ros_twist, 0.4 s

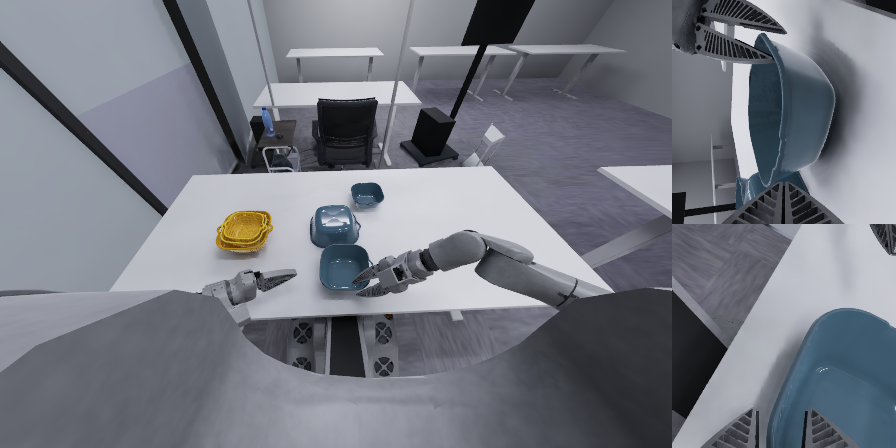R 117 -45 63, 2 64 -77, 87 36 32, 30. L 151 170 98, 47 -82 -31, -16 27 -95, 0. Base. Head 0 51. Camera -113 25 672, 63 0 -77, 0 -100 -1

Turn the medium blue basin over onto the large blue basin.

right_twist: {linear: {x: 0.011, y: -0.018, z: 0.050}, angular: {x: 0.03, y: -0.04, z: -0.01}}
right_gripper: {position: 0.032}
left_twist: {linear: {x: 0.000, y: 0.000, z: 0.000}, angular: {x: 0.00, y: 0.00, z: 0.00}}
left_gripper: {position: 0.000}
cmd_vel: {linear: {x: 0.000, y: 0.000}, angular: {z: 0.000}}
head: {pan: 0.00, tilt: 0.00}
